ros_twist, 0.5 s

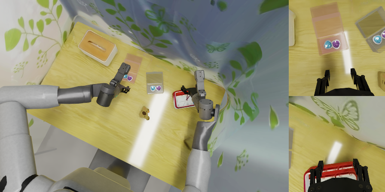R 613 -165 71, 50 28 -82, 50 -86 1, 68. L 453 165 115, 40 -1 -92, -2 -100 0, 49. Camera 308 -30 1096, 14 7 -99, 43 -90 0

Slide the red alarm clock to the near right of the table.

right_twist: {linear: {x: 0.014, y: 0.008, z: -0.022}, angular: {x: 0.00, y: 0.00, z: 0.00}}
right_gripper: {position: 0.070}
left_twist: {linear: {x: 0.000, y: 0.000, z: 0.000}, angular: {x: 0.00, y: 0.00, z: 0.00}}
left_gripper: {position: 0.049}
